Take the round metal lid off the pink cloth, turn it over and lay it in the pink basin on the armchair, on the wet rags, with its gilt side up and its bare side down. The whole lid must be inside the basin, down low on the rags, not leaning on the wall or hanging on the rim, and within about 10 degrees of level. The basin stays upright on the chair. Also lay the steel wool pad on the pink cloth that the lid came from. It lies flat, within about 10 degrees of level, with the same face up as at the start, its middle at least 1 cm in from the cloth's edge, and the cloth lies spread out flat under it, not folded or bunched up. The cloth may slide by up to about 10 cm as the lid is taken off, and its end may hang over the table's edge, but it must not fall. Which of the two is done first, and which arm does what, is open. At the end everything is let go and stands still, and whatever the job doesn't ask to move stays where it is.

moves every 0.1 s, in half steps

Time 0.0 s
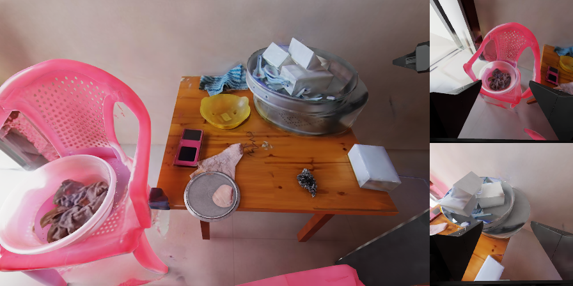C549 R619567380466560572591501542086 L406567279469560574591498541087

L515510503503500493500
L530518506503498487500
L563538514508496473491
L589554521512494462491
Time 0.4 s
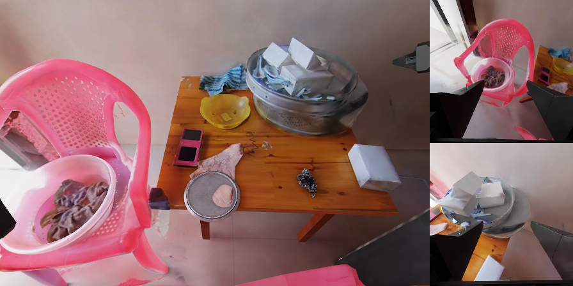C549 R619567379466560572591501542086 L415572281475561575590485542077

L604568524514492454493
L608568525516492451494
L608568525514494452492
L608568525514494452500
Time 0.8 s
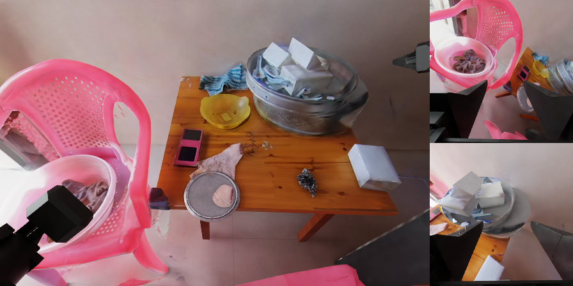C549 R619567379466560572591501542086 L437586286491559580577453543063

L608568525514494452491
L606568525514492452500
L602570524512492454490
L600574524512492454500
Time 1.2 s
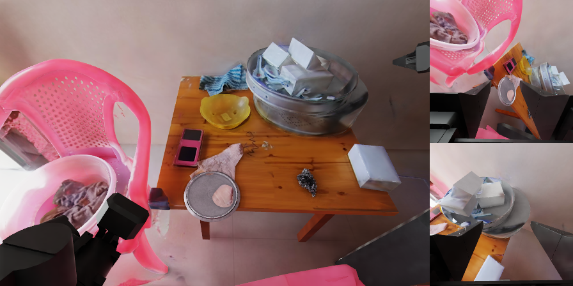C549 R619567379466560572591501542086 L458600291505553585555428542049

L596574525510494455500
L592574526508494455500
L584578526506494455500
L578582525505496458500
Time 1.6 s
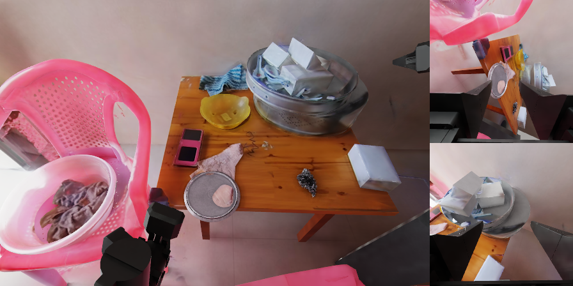C549 R619567379466560572591501542086 L476616296516545588528413540049

L563570523502496465500
L553560519502498471500
L536540514502498481500
L525524509501498487500
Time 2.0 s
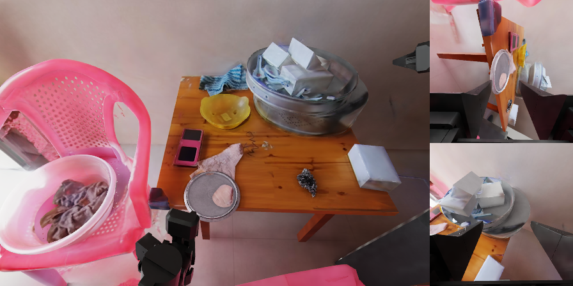C549 R619567379466560572591501542086 L485627299522541588512409539049

L510508506
hold
hold
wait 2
L509506504
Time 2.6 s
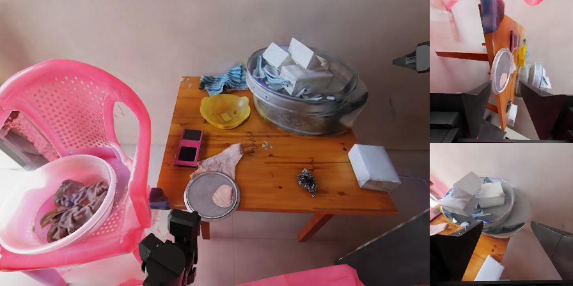C549 R619567379466560572591501542086 L486628300522541589510409540049

L514518507
L525532511
L535540517
L530536526
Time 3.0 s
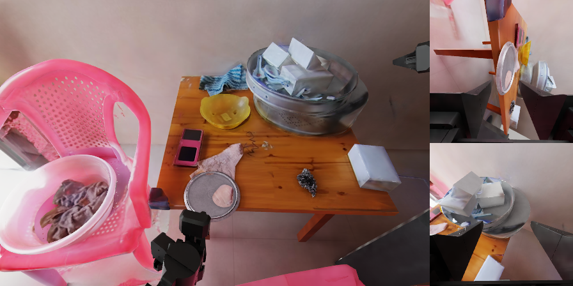C549 R619567379466560572591501542086 L491635302522541589510409539049

L524528534
L516524542500500500494
L512524544500500500494
L509514529500502500482
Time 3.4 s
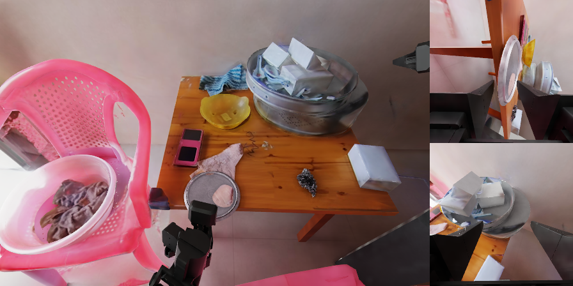C549 R619567379466560572591501542086 L494640310522540589510409539037

L505506511500502500484
L502498502500500500468
L502494502500500500480
L500484502500500500485
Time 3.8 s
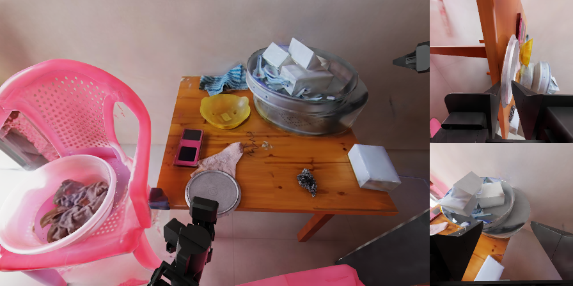C549 R619567379466560572591501542086 L495637312522539590509408537014

L500488500498500500487
L500476502498500500488
L500470502496500501489
L503452505498500500490
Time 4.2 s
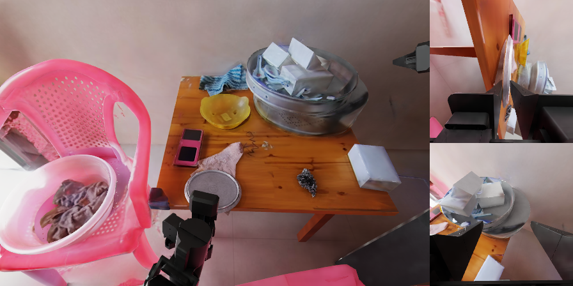C549 R619567379466560572591501542086 L495631312522539589510408538009

L501442506498500500491
L501438506498502500493
L502432510500500500494
L503458505500500500494
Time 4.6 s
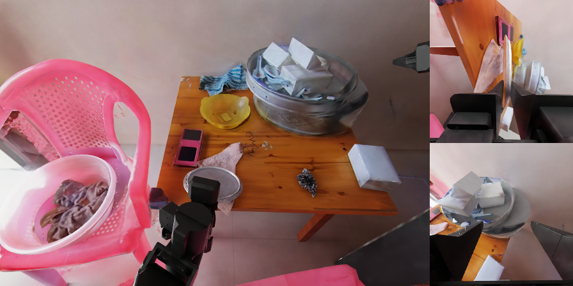C549 R619567379466560572591501542086 L495621314522541588510409540007

L502486502
hold
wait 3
L490490500500504510494
L480478502502506520494
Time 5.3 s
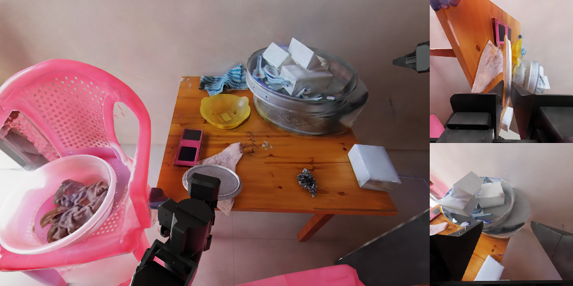C549 R619567379466560572591501542086 L494618314522542588515409540007

L456452506503510540494
L436432508505514558494
L422424508505520569494
L417432505504522573494
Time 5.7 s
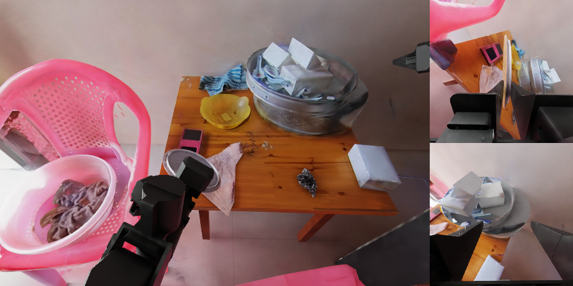C549 R619567379466560572591501542086 L481606315514546587553422533007

L410444502500524572494
L401456498498522572494
L394470495494524571494
L390478494491524570494
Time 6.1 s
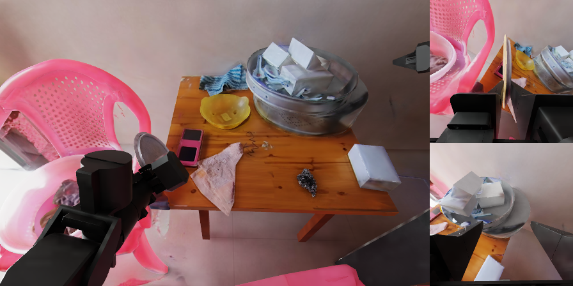C549 R619567379466560572591501542086 L462598315504554584588459522007

L391484492489526568494
L387488491489526570494
L384498494487528569494
L387506497484528567494
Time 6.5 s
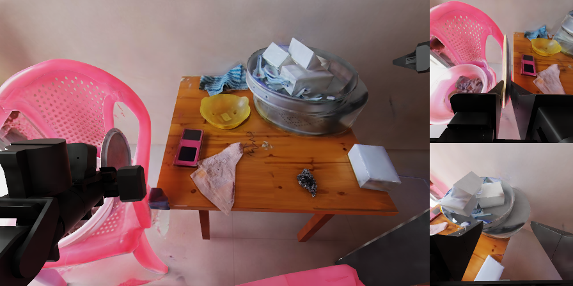C549 R619567379466560572591501542086 L439597313493560580600505504007

L388516503484530563494
L387526507481530562494
L388534513478532558494
L389540519476532557494
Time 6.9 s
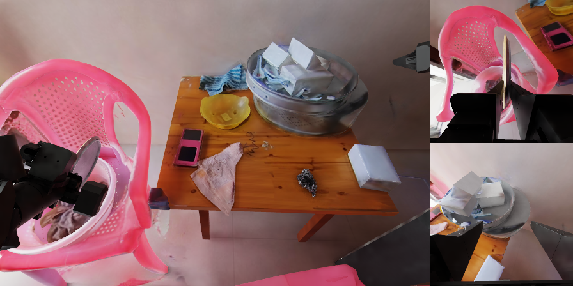C549 R619567379466560572591501542086 L418601315485565574590540484007

L391552525474532555494
L390564529471532552494
L391572533468532550494
L391572537468532550494
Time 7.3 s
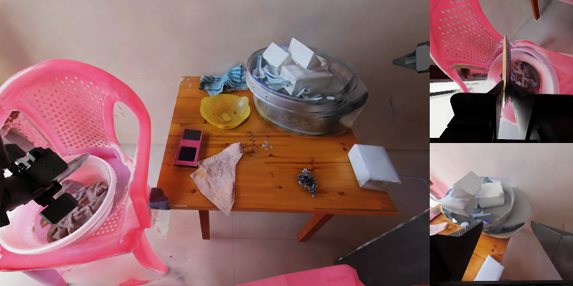C549 R619567379466560572591501542086 L394616321475573564560563451007

L401568533471528544494
L412560528474526539494
L439540522483518526494
L462524513489510517494
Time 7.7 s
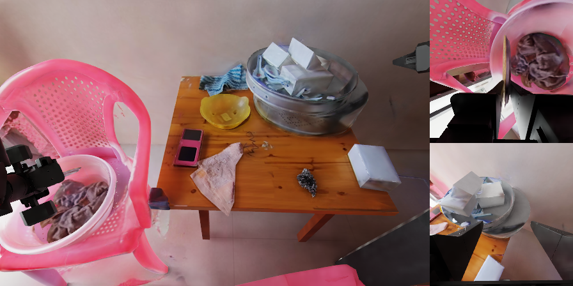C549 R619567379466560572591501542086 L378627325468576557536565433007

L485510505495504507494
L495500503
hold
hold
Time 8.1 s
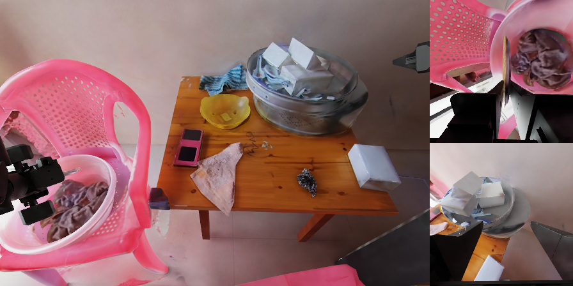C549 R619567379466560572591501542086 L377628326467576556533565432007

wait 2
L495518503
L488530509
L479556517500498500494
L474572522
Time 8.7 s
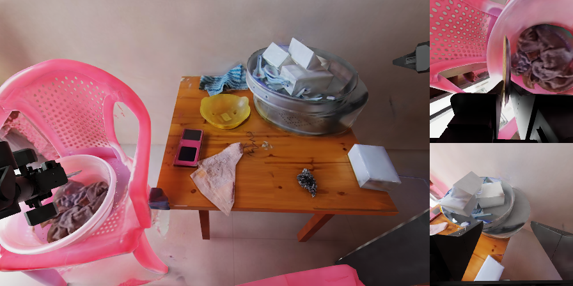C549 R619567379466560572591501542086 L375636328467576556534565432007

L478574519500498500494
L481566515
L490550509
L497538505
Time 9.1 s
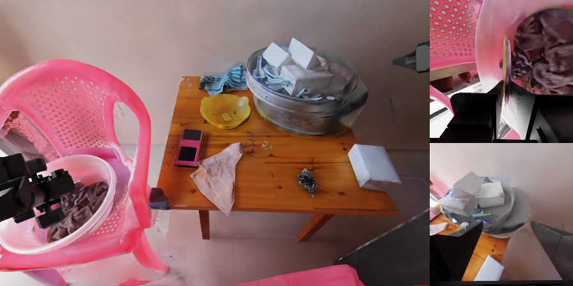C549 R619567379466560572591501542086 L371648331466576556535565432007

L500520500
L502512498
L502510498
L502508498
L501508496496498499514
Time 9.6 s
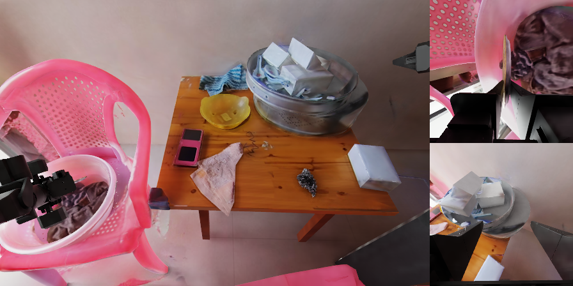C549 R619567379466560572591501542086 L371649331466575556534566433007

L503510495493498497512
L506518492490500494525
L504520491488500494510
L506526490486500493521
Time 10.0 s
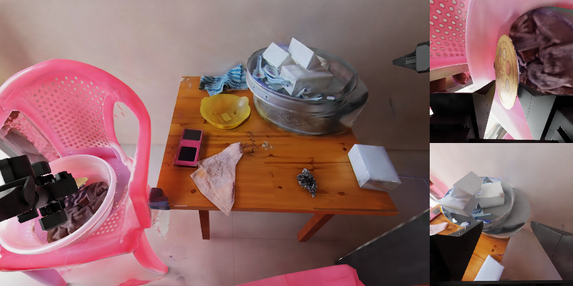C549 R619567379466560572591501542086 L372653329468580551537559428038

L504530489484500493512
L504536491484500491521
L503538493484500491512
L502538498486500493520
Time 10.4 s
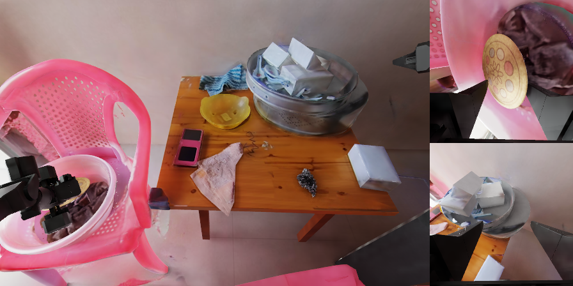C549 R619567379466560572591501542086 L373660328473587541540549422066

L502540500486500493511
L498536502486500493519
L495530505488500494510
L497516505493500497506
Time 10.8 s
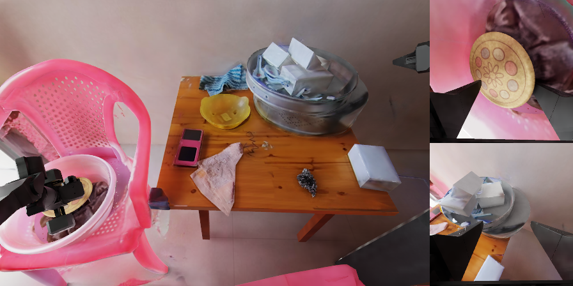C549 R619567379466560572591501542086 L373667328477591533541540418087

L498504500
hold
hold
hold
L498496502
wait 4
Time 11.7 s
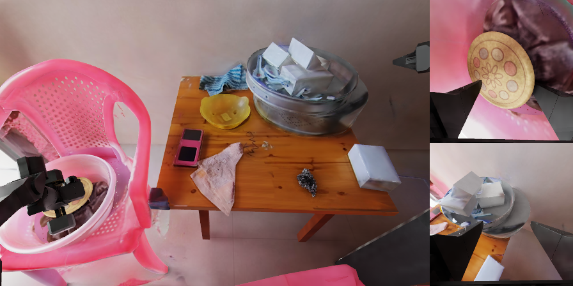C549 R619567379466560572591501542086 L373667328477592533542539418086

R491510490498500498500 L503490497
R483522477495498497500 L505482493
R465548453486496493500 L509472488
R452564433481496490500 L513468483
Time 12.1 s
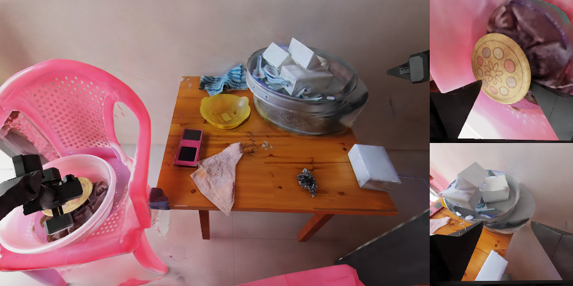C549 R614573373467565568590500544086 L374662327477591533541540418086

R441578421478496486500 L516456478502500500500
R439580420478494486500 L515446476
R439582422481494488500 L519422473509498502500
R440582423481496488500 L520402469513496503500
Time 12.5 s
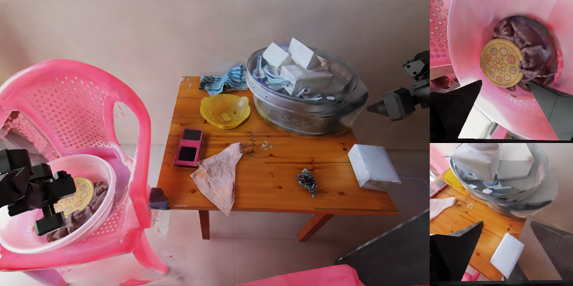C549 R601588357471577557588498547086 L377648322475589537541545421086

R438582428483498489500 L524394462517496504500
R437582432486498491500 L526396459519496504500
R436584435488500492500 L527402457520496506500
R436584437488500494500 L528404459522496505500
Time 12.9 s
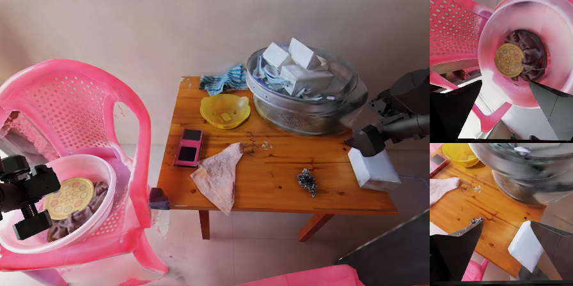C549 R589605343475583549588497548086 L381626315470582549542557429086

R435584441491502496500 L520432469515498505500
R436582445493502495500 L514460478509498502500
R441574450493502495500 L508486488
R447568457493502495500 L503498495
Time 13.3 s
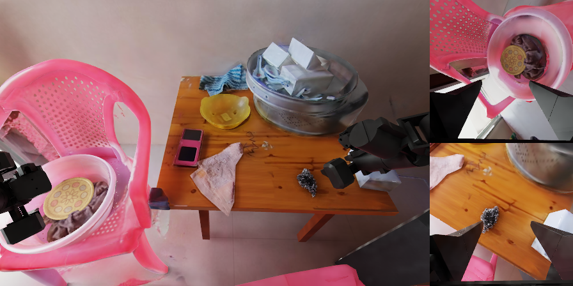C549 R577621332479587545588497548086 L383618312468578554541563434086

R463546472
R477528481 L500504498
R492512492 L502504500
R495504497
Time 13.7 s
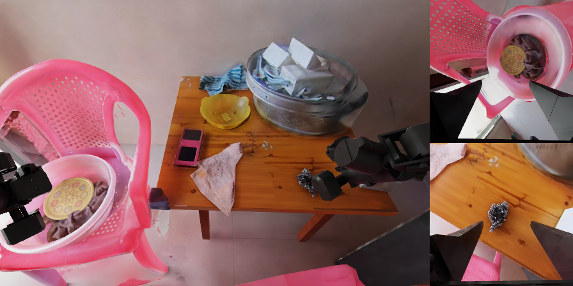C549 R573626329480587544588496547086 L383618311468578553541562434086

hold
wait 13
R490514500
R476526501
R470542505
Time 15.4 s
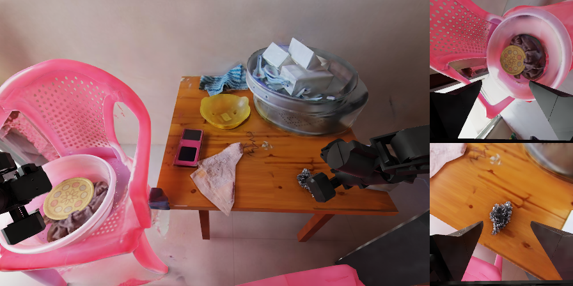C549 R570630329480587544588496547086 L384618312468578553541562434086

R467548509
R477544516
R487534515
R494522512
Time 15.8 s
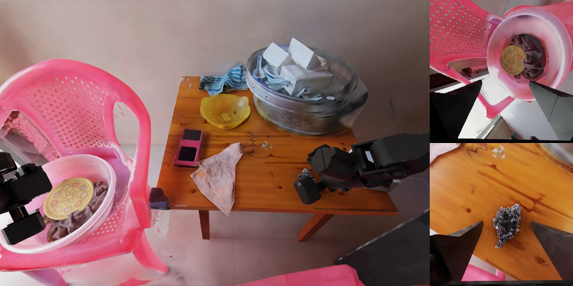C549 R566638332480587545588497547086 L384618312468578553541562434086

R497516507
R497512503498500500460
R499510504498500500460
R500506502500500500460
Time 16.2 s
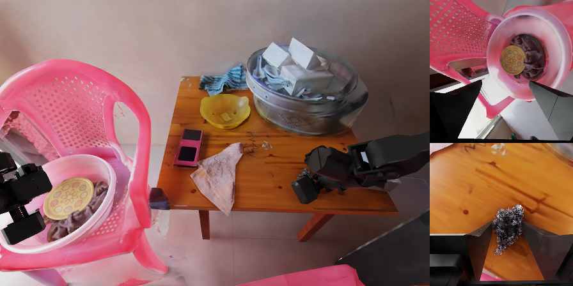C549 R566640333480587544588497547044 L384618312468578553541562434086

R500504500500500498467
R502502500500500498480
R502498502500500500482
R502496498500500500482
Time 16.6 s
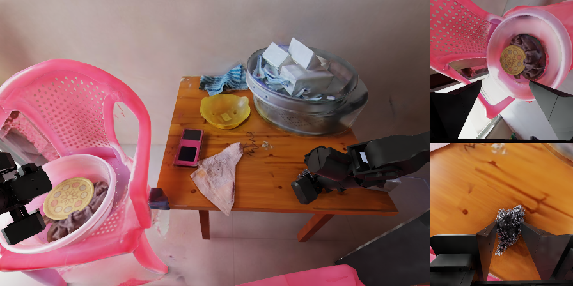C549 R566640333480588544588497547036 L384618312468578553541562434086

R502494498500500500482
R505478493
R508464488
R510446481
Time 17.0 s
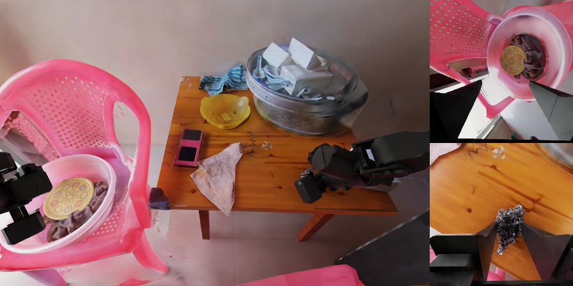C549 R566635331480588544588497547036 L384618312468578553541562434086

R510438479
R507460486
R501486496
hold
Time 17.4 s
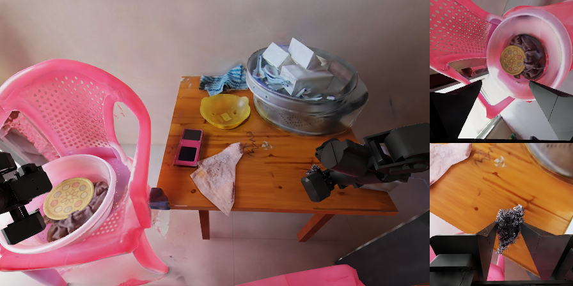C549 R567628329480588544588497547036 L384618312468578553541562434086

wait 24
R484500502502494502490
R469500501502490502490
R431496505503478505490
R403496508506470507490
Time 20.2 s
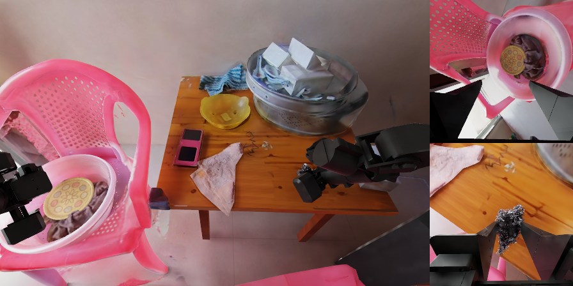C549 R558628330473586543583498556036 L384618312468578553541562434086

R385496508508464506490
R382496506506464507490
R382496506506462507490
R381496509506462509490
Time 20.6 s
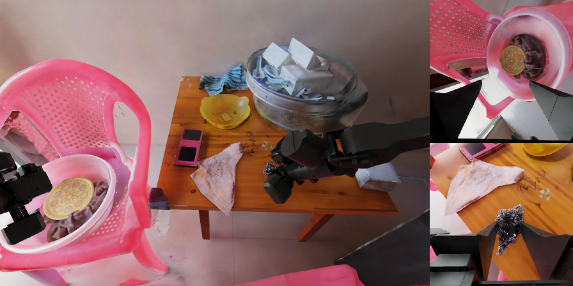C549 R534628331459583537566499575036 L384618312468578553541562434086

R381496507508462508490
R380496505508462508490
R382494506508462508490
R383496508506462509490
